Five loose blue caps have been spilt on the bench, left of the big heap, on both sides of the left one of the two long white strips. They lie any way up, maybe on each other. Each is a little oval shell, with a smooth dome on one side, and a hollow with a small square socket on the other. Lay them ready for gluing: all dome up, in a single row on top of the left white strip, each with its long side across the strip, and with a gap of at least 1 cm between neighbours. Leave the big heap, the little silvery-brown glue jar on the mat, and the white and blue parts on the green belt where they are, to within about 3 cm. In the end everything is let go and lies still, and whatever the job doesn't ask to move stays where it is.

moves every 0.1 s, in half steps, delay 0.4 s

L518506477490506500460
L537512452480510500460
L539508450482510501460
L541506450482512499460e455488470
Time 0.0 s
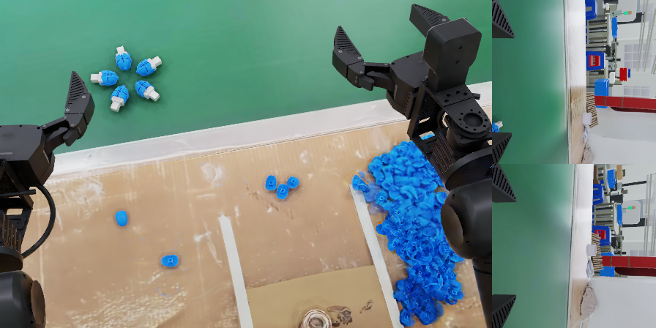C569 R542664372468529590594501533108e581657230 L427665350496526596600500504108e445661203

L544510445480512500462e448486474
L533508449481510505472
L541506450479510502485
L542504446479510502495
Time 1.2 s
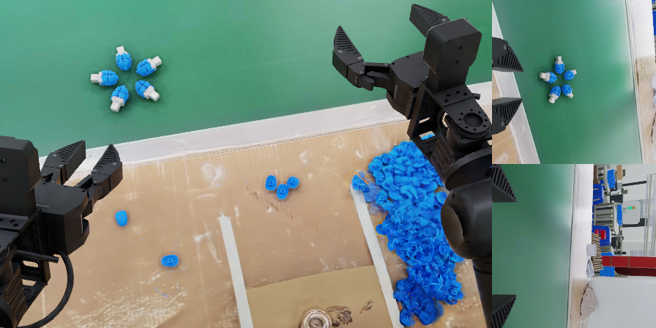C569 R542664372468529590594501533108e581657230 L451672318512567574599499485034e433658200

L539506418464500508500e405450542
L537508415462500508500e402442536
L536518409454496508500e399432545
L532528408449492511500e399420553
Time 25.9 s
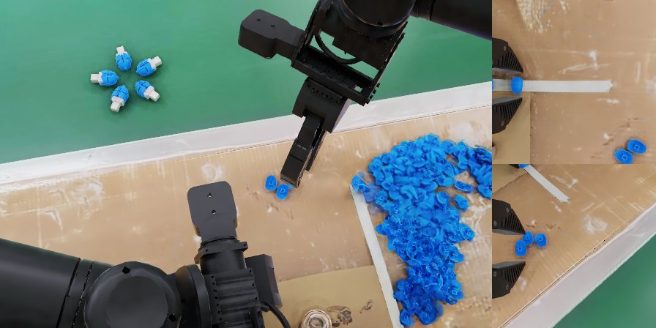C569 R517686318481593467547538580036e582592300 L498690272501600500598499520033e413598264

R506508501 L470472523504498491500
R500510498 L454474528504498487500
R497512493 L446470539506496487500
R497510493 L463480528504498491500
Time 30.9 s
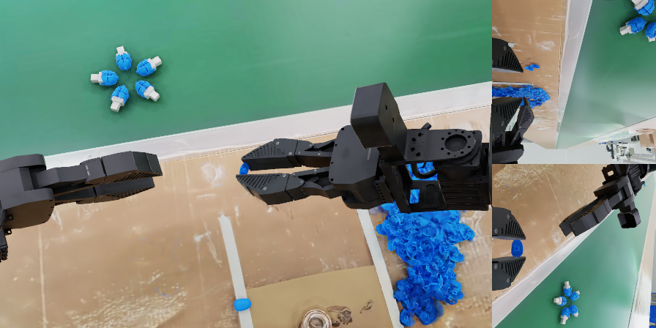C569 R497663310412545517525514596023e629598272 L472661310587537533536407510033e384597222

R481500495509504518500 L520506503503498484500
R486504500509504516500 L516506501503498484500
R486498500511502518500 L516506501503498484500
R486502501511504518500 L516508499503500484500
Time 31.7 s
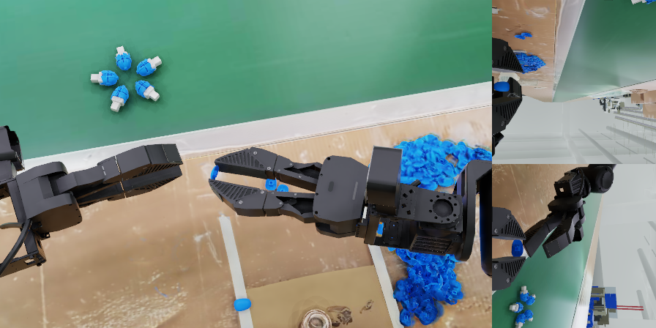C569 R489660309405515526527504596023e623613272 L479659313592511537511401503033e388605228

R495506503503502507500 L507510497
R499500506 L502506498
R501496506 L502504498
R501496504 L502502498
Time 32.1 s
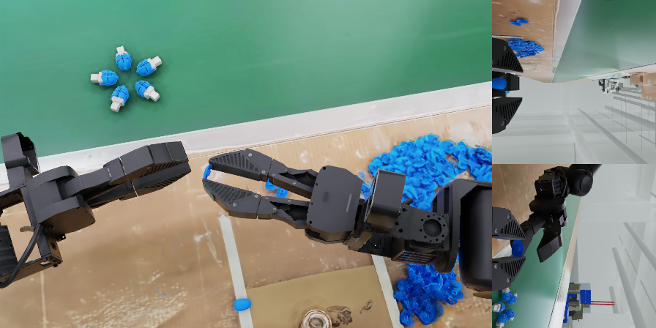C569 R487660308404502528528500596023e619619272 L481659314592500538501400499033e389608230

R501496504 L503502496
R501496506 L503504496
R501496506 L502504498
R501496504 L502504498
R501496504 L502502498
R501496506 L503502496
R501496506 L503502496
R501496504 L503502496
R501496504 L502504498
R501496506 L502504498
R501496506
R501496504
R499496504
R501496506
R501496504
R499496504
R499496504
R501496504
R501496504
R499496504
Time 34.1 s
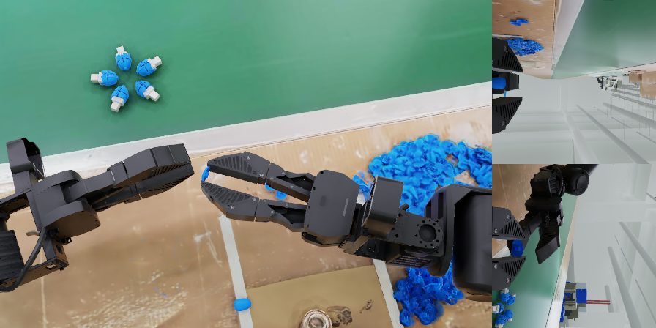C569 R487661308404501528528500596023e617621272 L481660313592499539499400500033e390609230

R499496504
R501496504 L508502491
R501496504 L515504484
R499496504 L520504481
R499496504 L518502489
R501496504 L513500494
R501496504 L509500495
R499496504 L505500497500502500477
R499496504 L505500497500502500477
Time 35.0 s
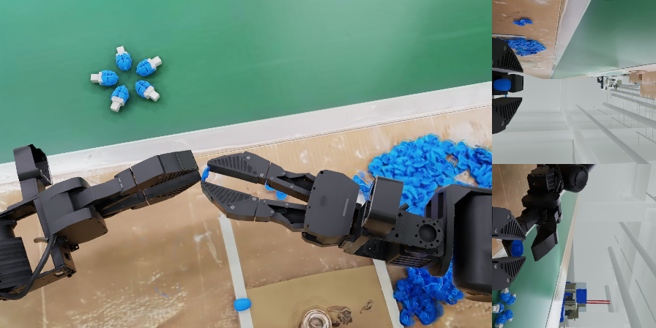C569 R487661308404501528528500596023e617621272 L484661311592499539499400500033e390610230

R501496504 L502500498500500500482
R501496504 L500500500500500500493
R499494504500500502517 L500500500500500500495
R499494504500500502517 L500500500500500500495
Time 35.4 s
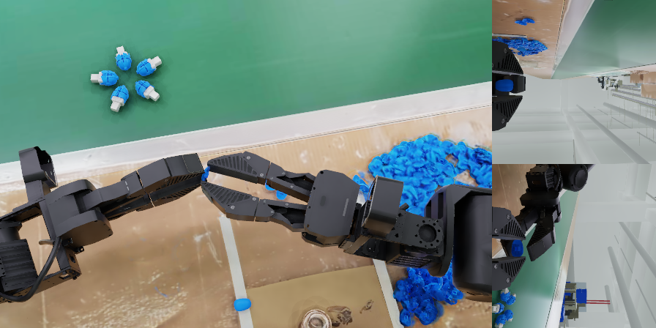C569 R487661308404501528528500596023e617621272 L485661311592499539499400500016e390610230

R501496504500502500513 L498500500500500500494
R503496505502502500506 L496498501500500500504
R516496499 L485498503
R527498497 L472498507
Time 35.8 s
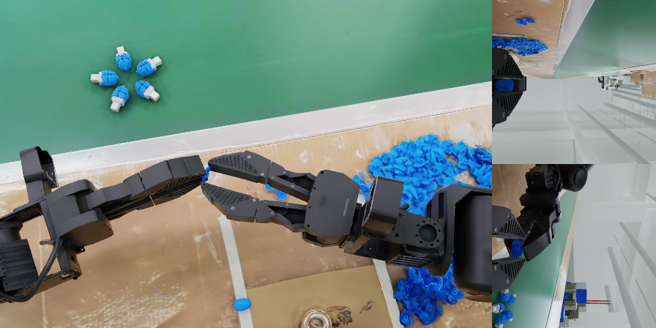C569 R487661308404501528528500596029e618621272 L485661311592499539499400500016e390610230

R528508501496500487494 L484508499512508512500
R522514504492500476494 L502516486522514522500
R518506511493500472500 L513514482524516523500
R517506507493500472500 L514512478525518521500
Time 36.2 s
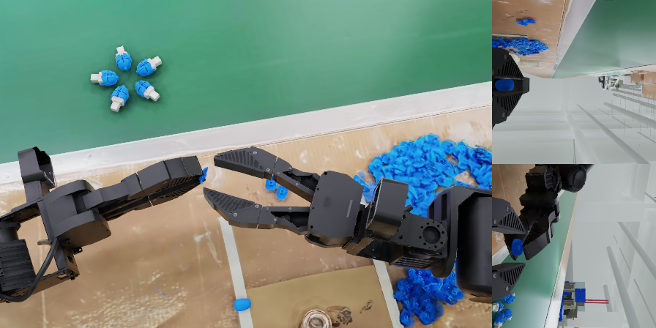C569 R489660308404500529529499596039e620619271 L483661311592499539498400500016e390610230

R519504509493500472500 L516512476527518521500
R519504509493500472500 L516512478527516521500
R518500511495500473500 L516512476524516523500
R516500511494498475500 L514512476524518523500
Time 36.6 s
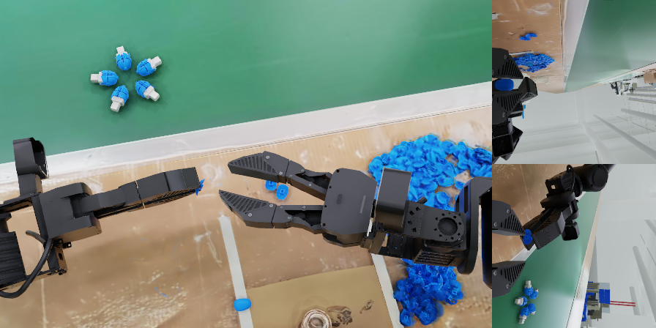C569 R493665308406519528529500596034e625612270 L484665307595507530512402485016e390608231

R516500511494498475500 L514510476524518523500
R518500511495500473500 L514510478524516523500e497498491
R518498513495500473500 L516508476527516521500e495500491
R516498513495500473500 L516510476527516521500
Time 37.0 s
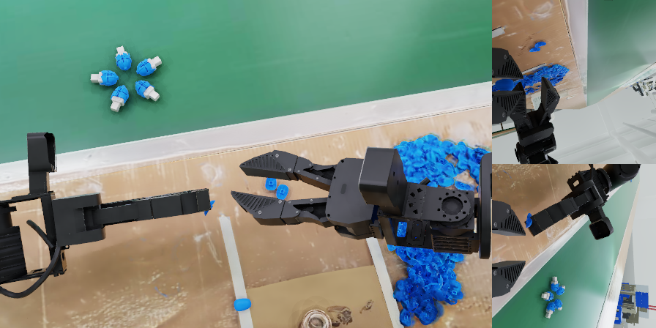C569 R497669309412541526528501596034e629604270 L487669302596519520525410465016e390607231

R514500513495500473500 L517512475524518523500
R512498510494498475500 L514510478524518523500
R514500513494498475500e475492528 L514510476525518521500
R515502517495500473500e470494533 L514512476525518521500
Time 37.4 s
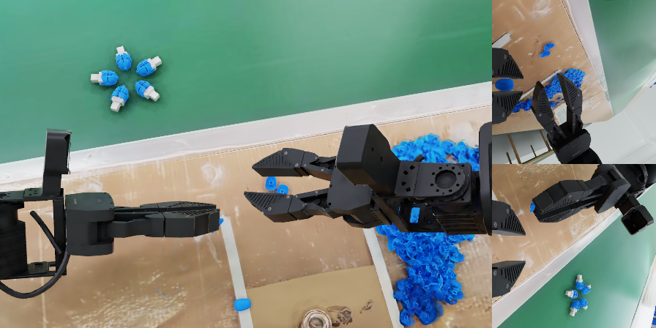C569 R502672310423560522528501596034e629599272 L490672297594532513534423445016e389606230

R514504515495500473500 L514512476526516523500
R512504512495498473500 L516512476526516523500
R512506512495498473500 L516512476524518523500
R510508514495500473500 L514514478524518523500
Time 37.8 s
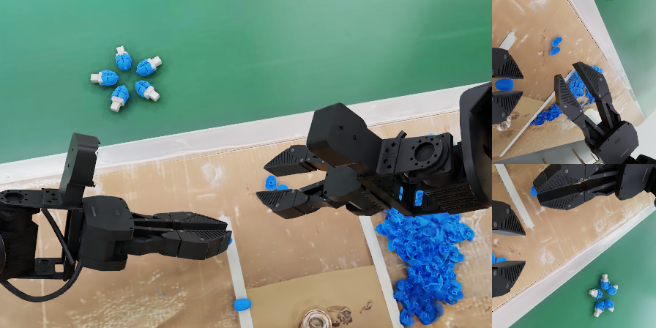C569 R507675310438576517528501596034e624596278 L493676292589546507537441428016e389604231

R508510512495500473500 L514516478525518521500e502502502
R508512510492500474500 L514518478525518521500e503506505
R507514507492500474500 L515520482525518521500
R506514509494500477500 L513518486521516518500
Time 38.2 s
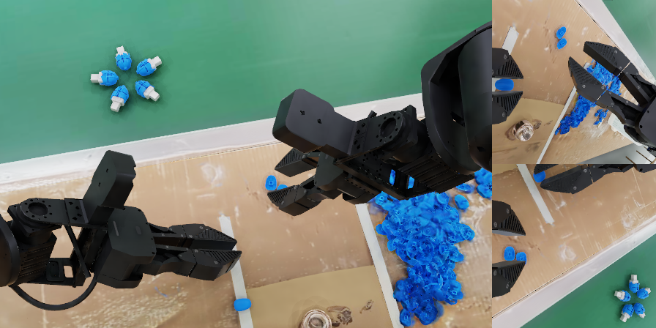C569 R511678311455589512527501596034e615594286 L495680287580559507536462415016e388603231

R501508506497498483500 L508512489514510513500
R501508506497500483500 L503510494514510513500
R501510504495500483500 L503510496516512515500
R499512504495500483500 L504510499516512515500
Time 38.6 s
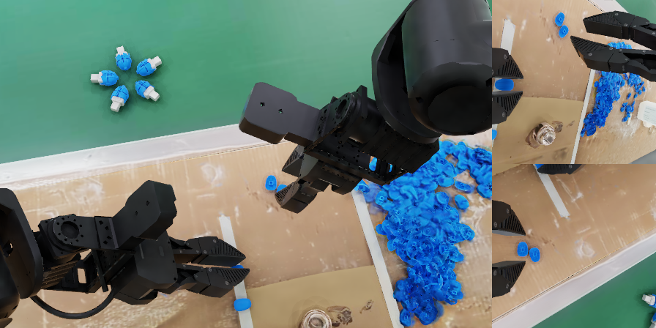C569 R514682312474596507527501596034e603592294 L498685283571570509529483406016e389603233

R499506504498500489500 L504506499511508508500
R498506502497500485500 L502506498506502503500
R502508502494500479500 L500510500
R495506503495500483500 L500510498
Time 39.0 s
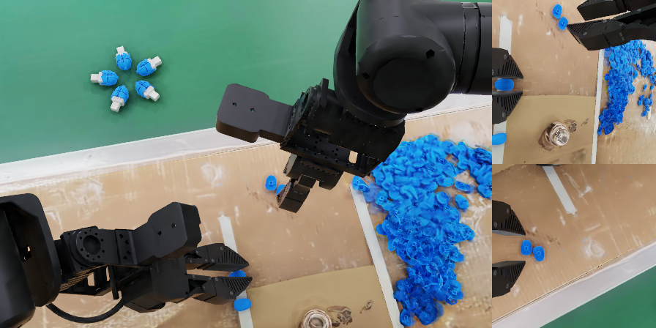C569 R515684313486599503527500596034e592590298 L498688282564576511522495403016e390603235

R497502504499500494500e473478505 L500504500
Re493482503
R502496502
R498496502
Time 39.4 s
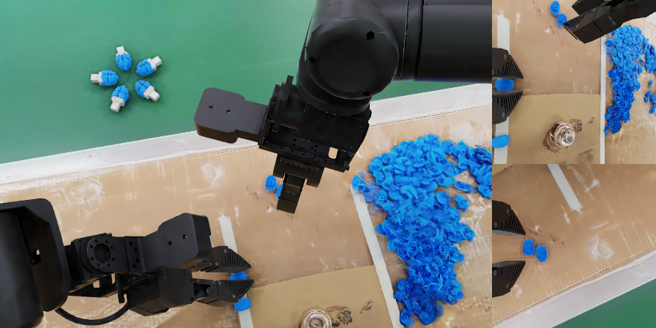C569 R515687313499600500527501596034e582589300 L499690282563577513520500402016e391603236

R496496501
R496496501
R498496502
hold
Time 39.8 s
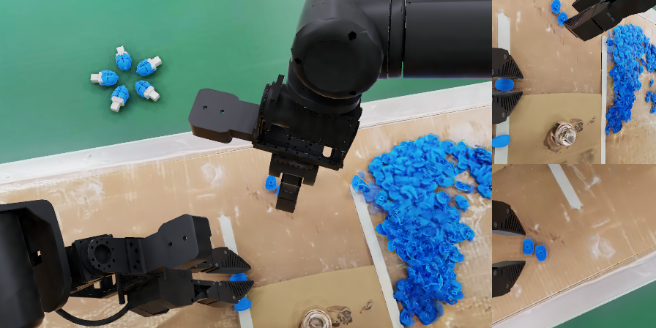C569 R515687313500600500526500596034e579587301 L499690282563577513520500402016e391603236

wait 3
R496508497500502500500 L500500502500500500514
R495518495500504500500 L500500502500500500514
R495524493 L500498500500500500511
R499524496 L500496500500500500505
R500518498 L500484500
R501514496e496492501 L498472502
R498508498498500500483e496488501 L486472512490494490500
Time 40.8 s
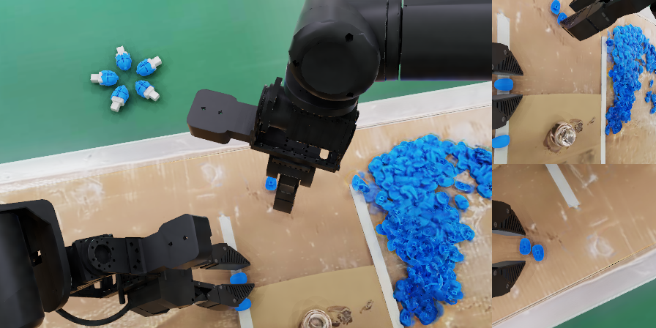C569 R514689313500600500528500596034e579588301 L499690282563577513520500402026e391603236

R500502500500500500483 L474478520481486480500
R500500502500500500487 L460488531477482480500
R500500500500500500494 L463490526475482479500
R498488500503500509494 L463488528477482482500
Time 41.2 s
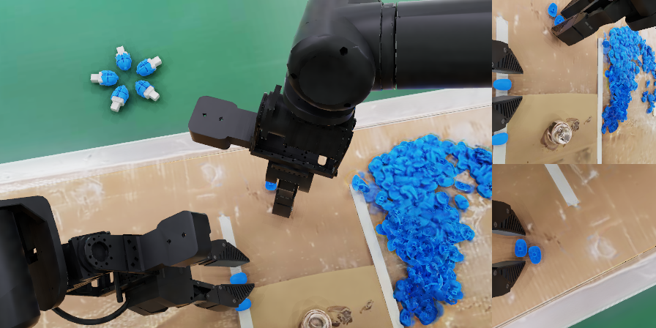C569 R514692312500600499528501596030e578588301 L499685282565575510521496402029e390602235

R498476500505500517494 L463488526477482482500
R498466502509500528504 L465486528477482480500
R494460499510500534500 L463488526477482480500
R493460493510500536500 L463486526477484480500
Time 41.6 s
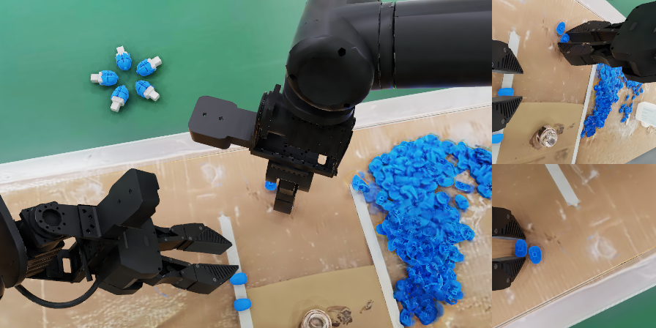C569 R514692312499600499528501596023e580588300 L492682286574567507530478407029e388602231

R489462492510500536500 L463486526477484480500
R488464488508500536500 L463486528477482480500
R486464489508500534500 L463486526477482480500
R482466489510500534500 L465484526477482480500
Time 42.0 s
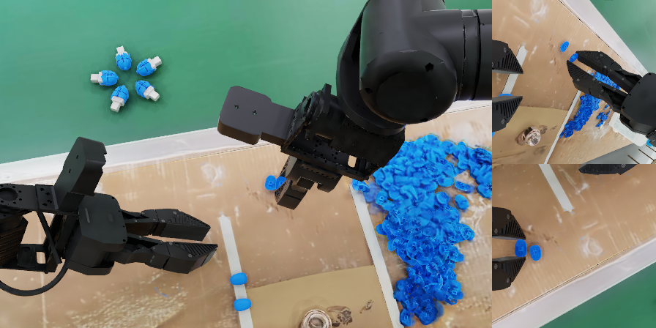C569 R513685313479598507528500596023e596588297 L486678291582556506535458416029e387602228

R480468486510502536500 L465484524475484479500
R480474484508502536500 L467484525475484479500
R478476484508500534500 L469482527477484482500e503514496
R476480484506500534500 L471480525477484480500e503514496
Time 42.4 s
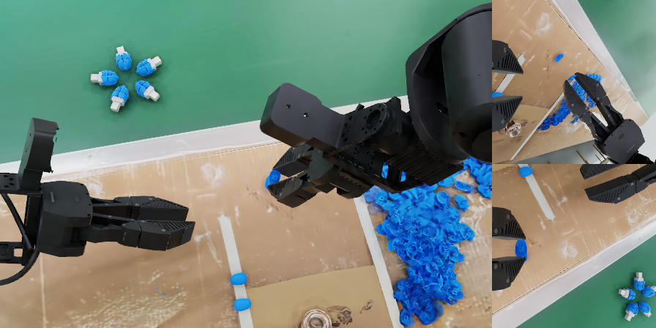C569 R510677313455588514528499596023e614590288 L480674297590544508536439429029e387603228

R475482483506500534500 L474476530478482478500
R472486485508500534500 L483478529477482480500
R471488483508500534500 L491474529477484480500
R470494485506500534500 L510478526477484480500
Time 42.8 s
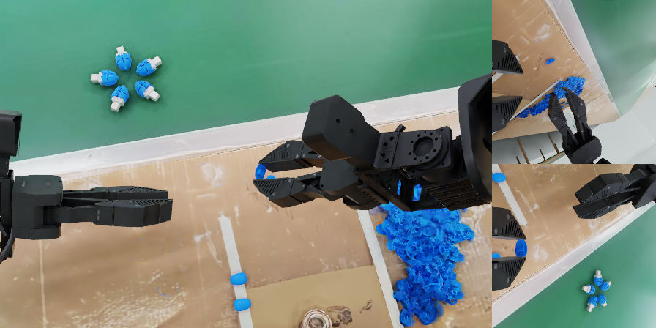C569 R503669311431569521528499596023e625594277 L473668303595529513532421448029e388605228

R472496489505500531500 L522484522477484482500
R483504491501500518500 L519494509486492489500
R483504493503500519500 L517498505488494488500
R478496498508500524500 L521498508482490485500
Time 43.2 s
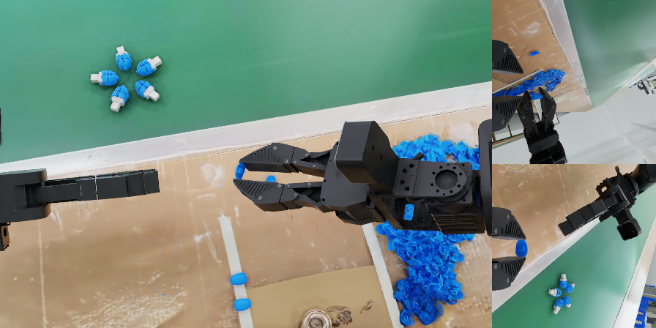C569 R496663310415547526528498596023e628599272 L472662309596517521524409466029e388606229

R483506495503500519500 L520504503484490487500
R485506495503502519500 L516502501486490487500
R484500499504500521500e483546495 L514502502486490487500
R486506498504500521500e479548492 L514504500486492487500
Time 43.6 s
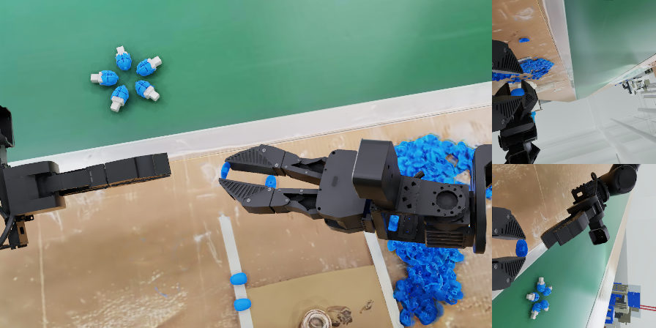C569 R492662309409533527528499596023e627604272 L475660312596511526517404476029e389607230

R491504503504502513500 L510504500489494492500
R490506498503500517500 L510504500488492490500
R487498504507500528500 L512502502482488485500
R490510500505500519500 L511508498484492487500
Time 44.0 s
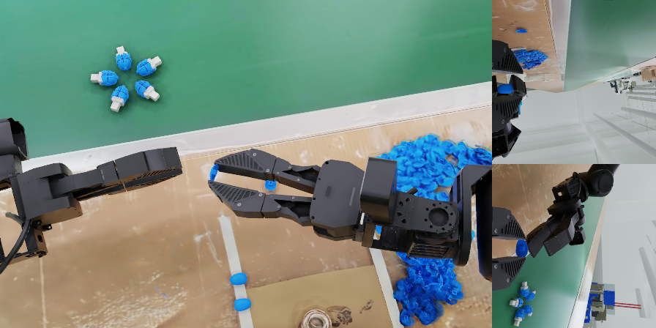C569 R489661309405515528528499596023e623613272 L479660313594504533508401489029e390610229

R494510499501500506500 L505508495493498495500
L500504498
Le501508492
Le501508492
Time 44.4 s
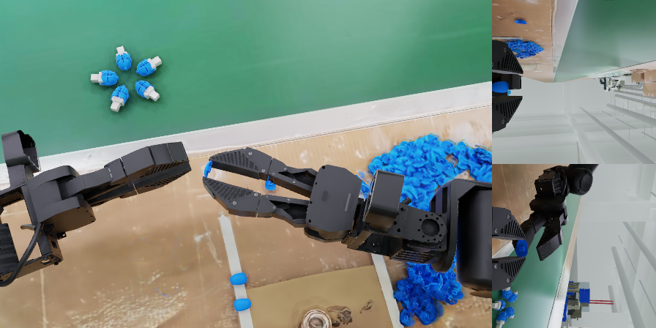C569 R487661309404502528528499596023e618620272 L481660314593500538501400498029e390611228

L496504501
L496504501
L496504499
L498504500
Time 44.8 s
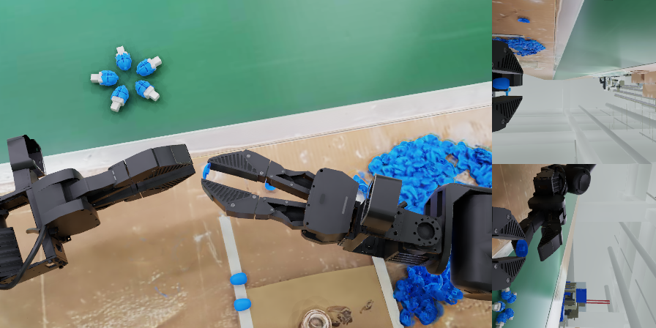C569 R487662309404501528528499596023e617622271 L482660313593499538499400499029e390612228

L498504500
L498504500
L498504500
L498504500
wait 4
L507500495
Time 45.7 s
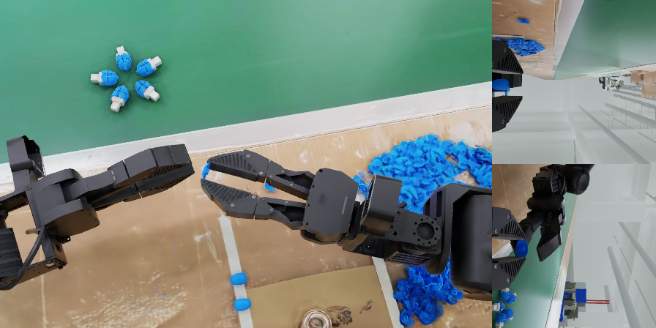C569 R486662309404500528528500596023e617622271 L481660313592499538500400500029e390613228

L514500492
L520498489
L520498491
L513498494
L509500495
L507500497500500500480
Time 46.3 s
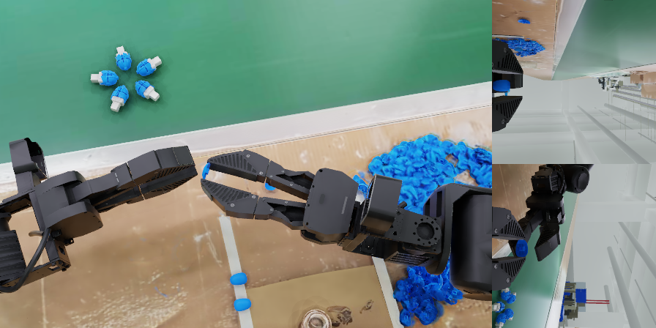C569 R486662309404500528528500596023e617622271 L483660313592500538500400499029e390613227

L505500497500500500480
L503498496498500498485
L502500498498500498495
R500500500500500500517 L502500498500500500495
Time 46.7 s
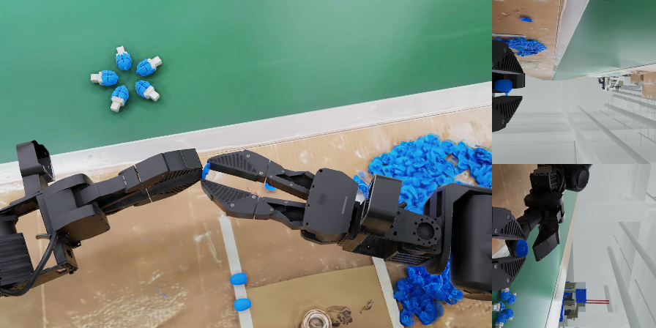C569 R486662309404500528528500596023e617622271 L485660312592500539500400499027e390613227

R500500500500500500517 L502500498500500500494
R502500498500500500514 L500500498500500500504
R504500499500500500506 L496500499
R517500495 L485500503
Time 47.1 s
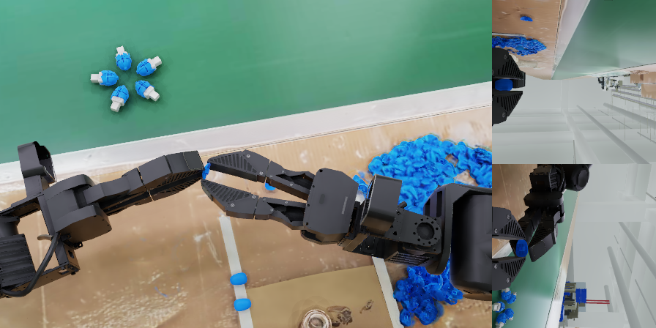C569 R487662309404501528528500596024e617622271 L485660312592499539500400500016e390614227

R528500491 L474500508
R525512494496500487494 L486506500510508510500
R516520501494498475494 L502514490521514520500
R513510508495496471500 L513514486525516521500
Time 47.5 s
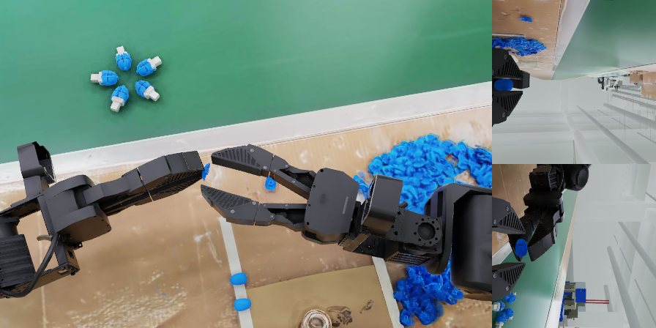C569 R487661309404500528528500596039e618621271 L485660312592499539500400500016e390613227

R514508511495498471500 L513514486527518521500
R515508509495498471500 L515514484525518521500
R515508507495496471500 L515512486525516521500
R517506509497496473500 L515512482524518523500
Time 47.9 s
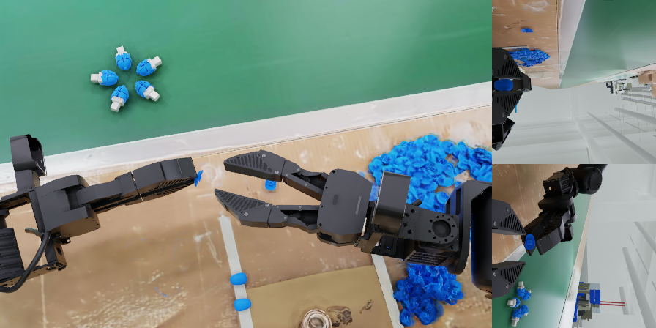C569 R491665309405513527528499596035e622616270 L483663310594505533509401490016e390613228

R516504513497496473500 L517512483524518523500
R514504513497498471500 L517510485527518521500
R514502513497498471500 L518512481525518521500
R514502513497496471500 L518512481525518521500e498500498
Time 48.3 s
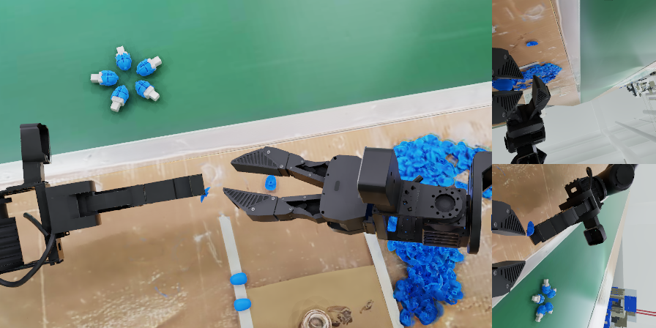C569 R495668310409535524525498597034e627607271 L485668307596516522522407470016e391612230

R514502515497496471500 L518510481525518521500e498500498
R510502512497496473500 L518510481525516521500
R510504512497496473500e475490528 L516512480524516523500
R512506512497496471500 L515510482525518521500
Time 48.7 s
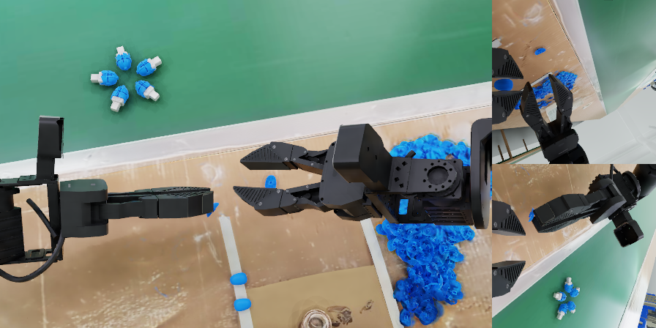C569 R499672312421557520523497597034e626600274 L488672302594531513533422447016e391610231

R512506514495498471500 L516512480525518521500
R511506516497498471500 L518514481524518523500
R509506516497496471500 L518512481524518523500
R510510514497496471500 L515512482525518521500
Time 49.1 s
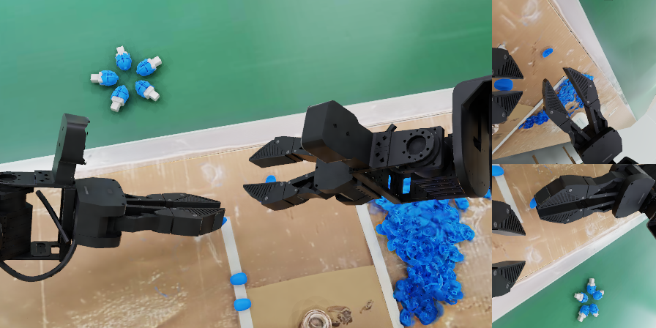C569 R502674313432572516520497598034e622597279 L491675299590543509537436432016e390610231

R509510516497496471500 L516516480525520521500
R508514512495498471500 L515518482524518523500
R508516512495498471500 L515518484524518523500
R506518509495496471500 L513518486525520521500
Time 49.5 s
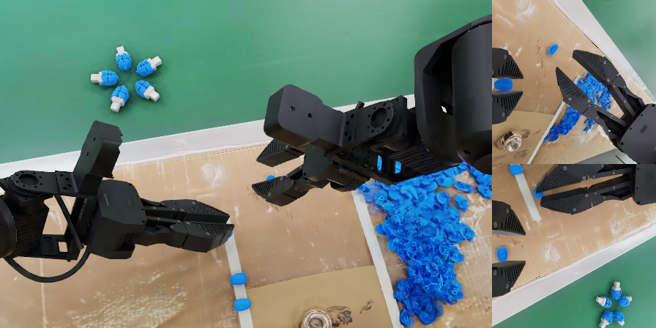C569 R505677315449586511517498599034e613594287 L493679296582556507537457418016e390608232

R506516509497498473500 L510518488521518518500e505506507
R503510507499498484500e455498514 L508512491514510513500e504508503
R503510505499498486500 L509510494512508510500
R506512503497498481500 L505512495514510513500
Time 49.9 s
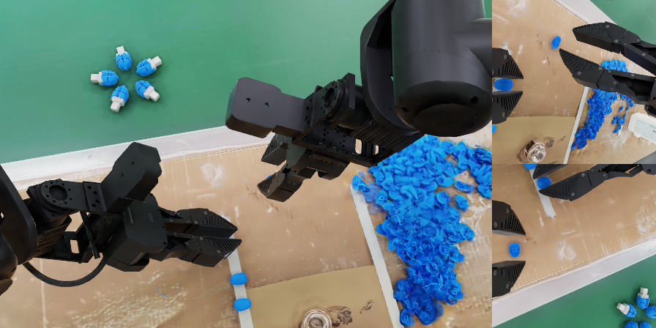C569 R507681316471596505514499599034e599591295 L495684293572569509529482406016e391607234

R502512502497498481500 L505512493514512513500
R501508504498500487500 L505506497511508508500
R504510503497500483500e450474509 L505506497
R506514503496498477500e427466509 L502510498
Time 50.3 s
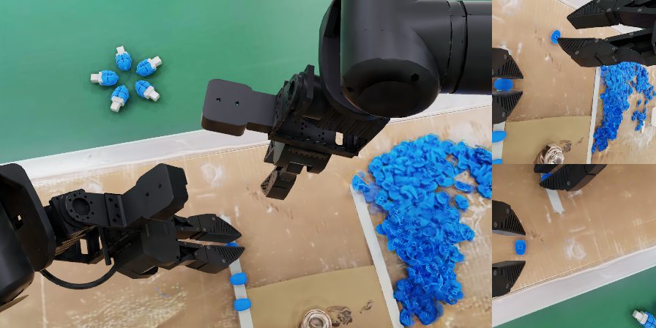C569 R508684317484599503512499599034e588590299 L496688292565575512524495403016e392608235

R503508507499496482500 L502510498
R505504507500500490500 L500506498
R505502505
R504500503
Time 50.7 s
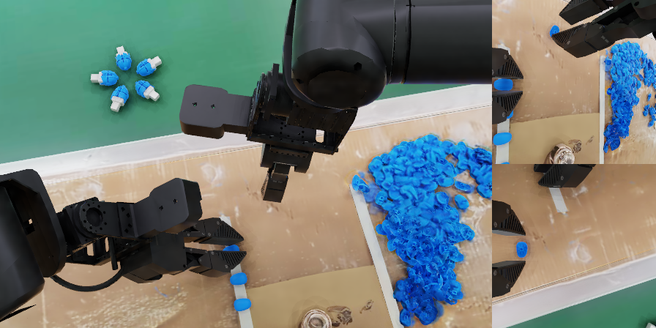C569 R508686316496600499511501599034e578588301 L496689291563577513520500402016e392608236

R504500501
hold
R504500503
R504500503
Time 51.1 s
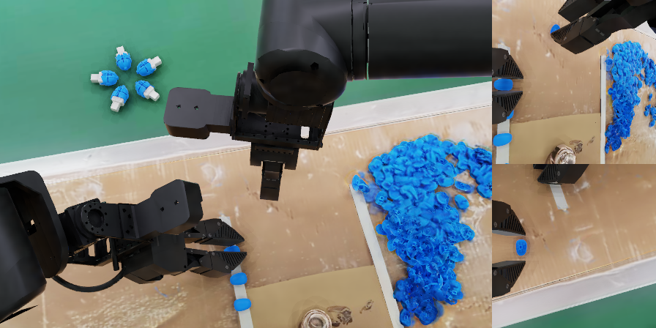C569 R508687317500600499511501599034e572586301 L496690291563577513520500402016e392608236

R504500503
R504500503
R504500503
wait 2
R504510503502498500500 L500502498500500502514
R502520502 L500500498500500502514
R503526496 L500496500500500500511
R501524496e494496501 L499492504500500498505
R501518496e492490501 L499480504
R502510500 L499468504
